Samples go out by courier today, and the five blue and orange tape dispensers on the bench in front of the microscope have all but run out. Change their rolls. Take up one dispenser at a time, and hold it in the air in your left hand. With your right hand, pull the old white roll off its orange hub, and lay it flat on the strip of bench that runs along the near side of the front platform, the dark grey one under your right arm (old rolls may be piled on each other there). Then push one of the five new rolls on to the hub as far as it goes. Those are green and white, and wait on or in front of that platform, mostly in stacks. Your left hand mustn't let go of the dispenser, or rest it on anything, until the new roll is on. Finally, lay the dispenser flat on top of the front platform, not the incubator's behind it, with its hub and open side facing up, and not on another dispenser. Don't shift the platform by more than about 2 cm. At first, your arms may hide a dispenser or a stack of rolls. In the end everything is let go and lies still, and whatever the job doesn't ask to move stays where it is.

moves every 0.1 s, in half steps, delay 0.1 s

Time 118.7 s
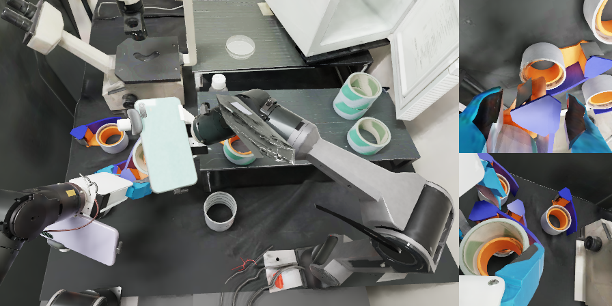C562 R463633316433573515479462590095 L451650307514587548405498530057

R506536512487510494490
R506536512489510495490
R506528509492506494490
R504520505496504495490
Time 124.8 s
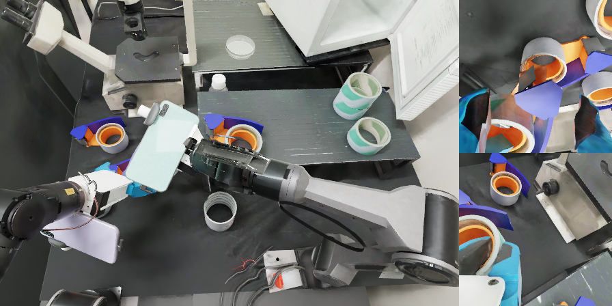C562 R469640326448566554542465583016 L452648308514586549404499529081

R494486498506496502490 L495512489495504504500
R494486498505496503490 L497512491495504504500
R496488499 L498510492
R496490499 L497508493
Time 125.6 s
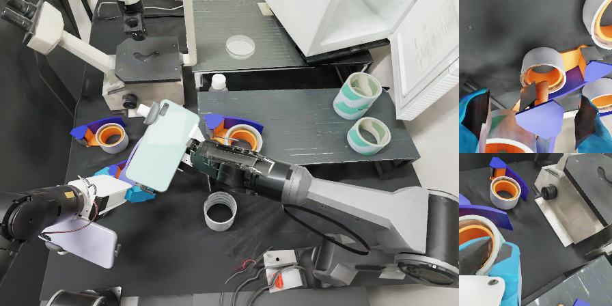C562 R469638327447564555542464583016 L450651304513587547405498531081

R504486505498504503490 L462506432502510511500
R508474513497508508490 L452504450505522525500
R521444526490520518490 L418496478506522538500
R535422541481532528490 L389492496508516545500
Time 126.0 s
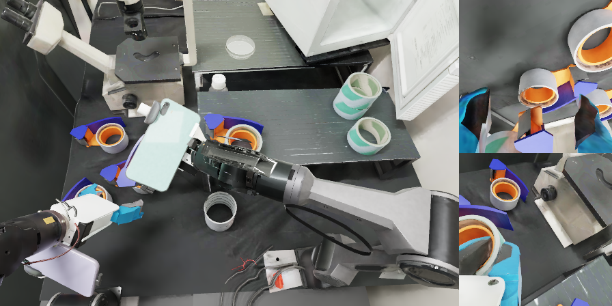C562 R469635328446563556545465583016 L442652294509588547408489538081

R555398557470546540490 L362494495502502543500
R569384565463556547490 L353492488497494539500
R591394572464556546490 L362500475492484529500
R603410576464554541490 L372514460489476519500
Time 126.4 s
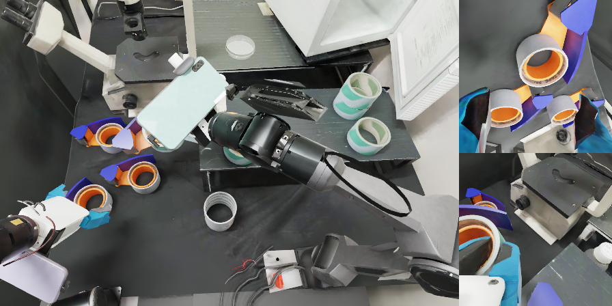C562 R479617339448559561571490569016 L420652292489588546411471535081

R619442577471548528490 L396528453485472507500
R626466577476542517490 L420534454487472498500
R633490575481536506490 L451532469490480493500
R633504575484532501490 L469524481496486492500
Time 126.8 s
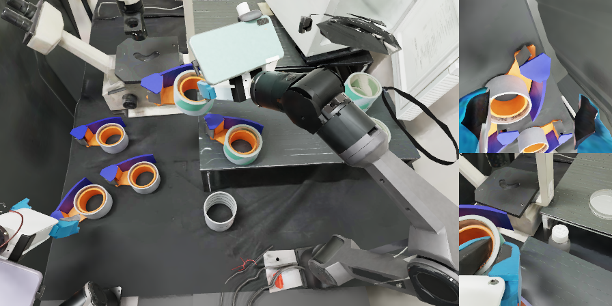C562 R501609353459562567588507547016 L404657284481591536407472523081

R626522565486524495490 L485512494499492494500
R618538554488518489490 L494504501
R594564533489506485490 L498500503
R572582515491496482490 L498500506
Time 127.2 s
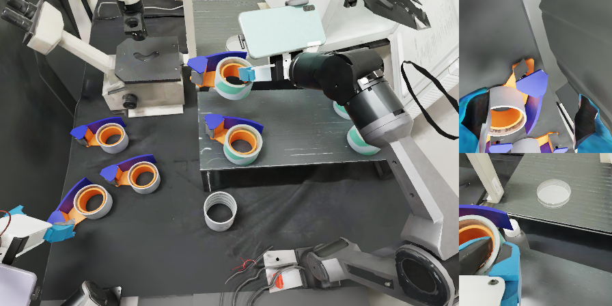C562 R523612364471566569593503536016 L403659283482592534406474521081

R537598503492494487490 L498500506
R511604502493496495490 L499500504
R497582505 L499500504
R494560508
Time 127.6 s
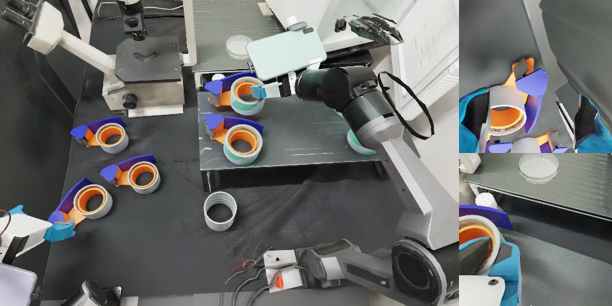C562 R529629363475572565592497540016 L403659283482592535406474521081

R494536508501502506490
R494524508501502506490
R494514505500502507490
R496510502
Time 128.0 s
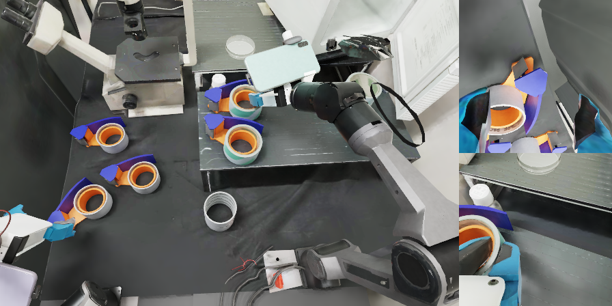C562 R528633364474570566592497540016 L403659283482592535406474520081

R496508499
R498508499
R497508498
R497508498
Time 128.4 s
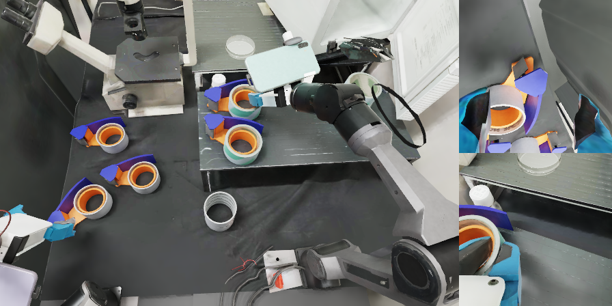C562 R528633364473570566592498540016 L403659283482592535406474520081

R497508498496502502528
R498508499497502501528
R498506499497500501521
R498508496
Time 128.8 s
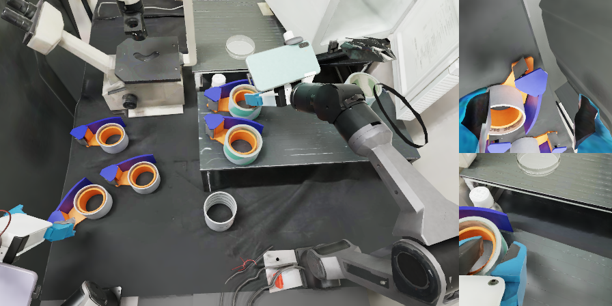C562 R528633364473569567592499539042 L403659283482592535406474520081

R499508497
R499508497
R501508496
R502506497
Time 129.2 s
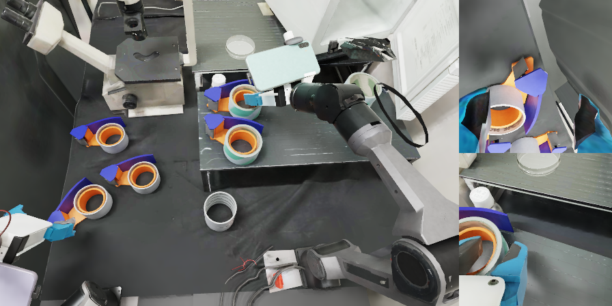C562 R528633364473570566592499539042 L403659283482592535406474520081

R499504497
R501504498
hold
hold
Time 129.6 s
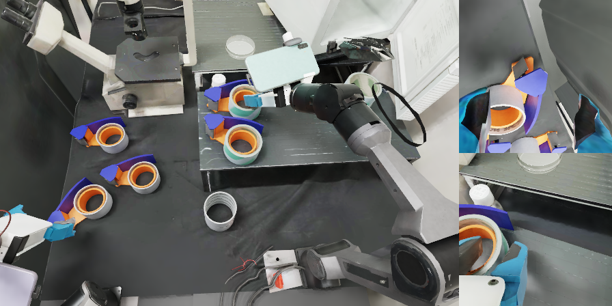C562 R528634364473570566592499539042 L403659283482592535406474520081

hold
hold
L500506500497502498500
L500510500493504493500
L500534500485506483500
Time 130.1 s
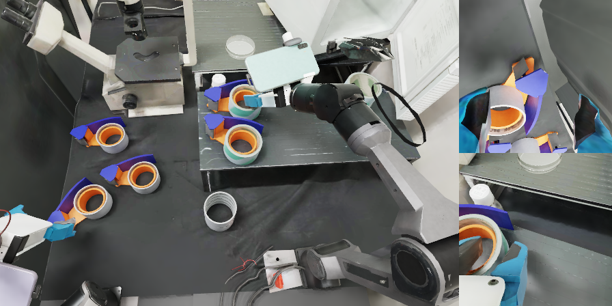C562 R528634364473570566592499539042 L403660283484593534405476521081

L501550503478508475500
L503560502480508476500
L503560502482508480500
L501546503491506489500
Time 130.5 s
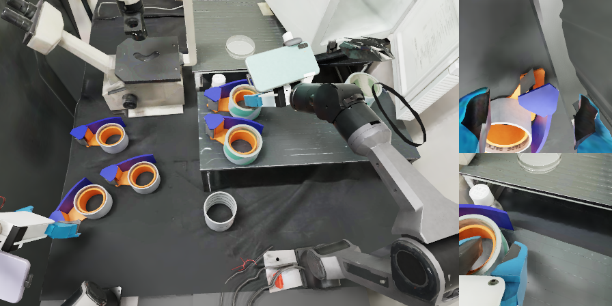C562 R528634364473570566592499539042 L404670284499598522403493525081

L499536504495504497500
R500494500 L501520503
R500488500 L500510500
R500474500 L501504498
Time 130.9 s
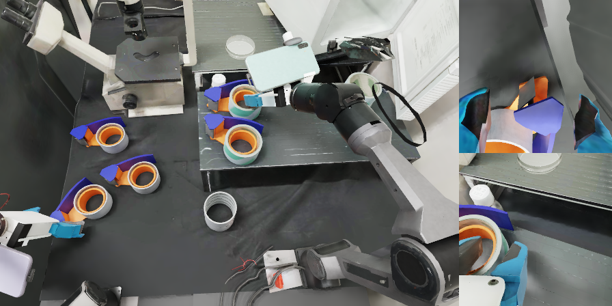C562 R528633364472570566592499540042 L403674284500598521404495526081

R501462498
R502446497 L502502497
R505436496 L502502497
R500438490499500497500 L502502497500502500460
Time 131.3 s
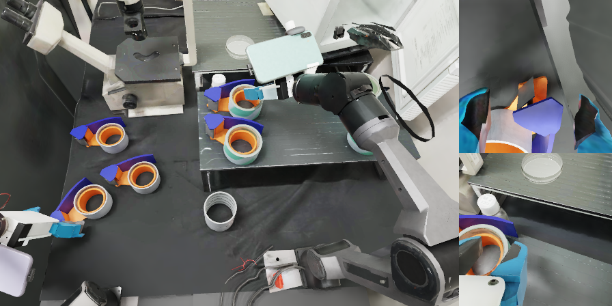C562 R527625364471570566592500540042 L403674284500598521404495526081

R496444485501496496500 L502502497500502500460
R482462470500490493540 L501500498500502500460
R467470456500482490540 L501500498500502500467
R450480439502474487540 L499488497500502500467
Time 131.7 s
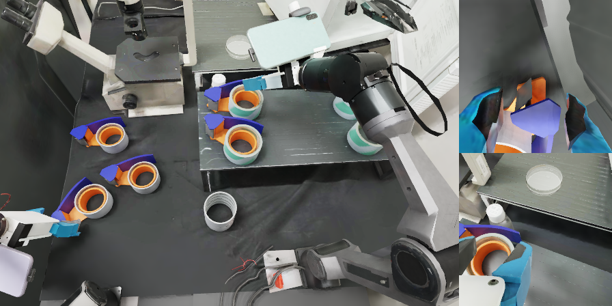C562 R525617361470571564590497544077 L403675284500598521404495526057

R441482428505466486533 L501476496500500500467
R433488420507462486520 L498454496506502509490
R430496415509458484506 L495434497510500517490
R429506412509456484500 L485410494517510536490
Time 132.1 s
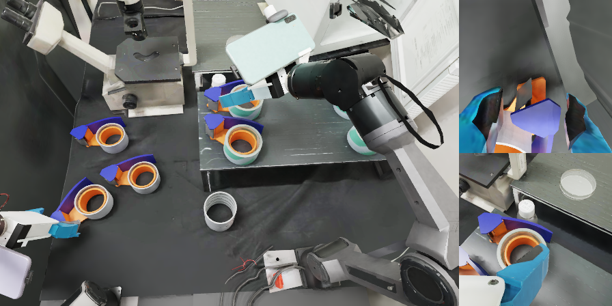C562 R513614349462571559579491561109 L403670283498597522404492528057

R432514412509454484500 L480396491521518551490
R432520412509454484500 L494396501528516548490
R432520412510452485500 L512404511532510539490
R431522414513452485500 L549426534534506514490
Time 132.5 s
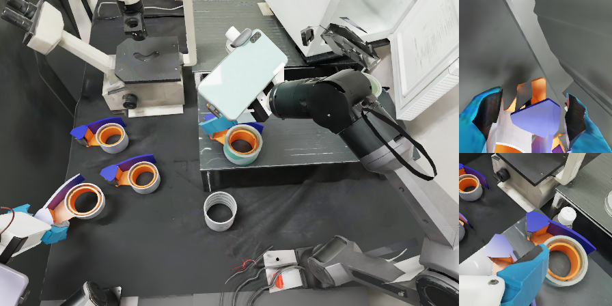C562 R500617334452572550558483579109 L403655283477591536413464535057

R432520415515452486500 L580440550535506495490
R430518418517452490500 L609458563530510477490
R431516421518452491500 L628470571525514467490
R435514426517456492500 L641478573518514459490
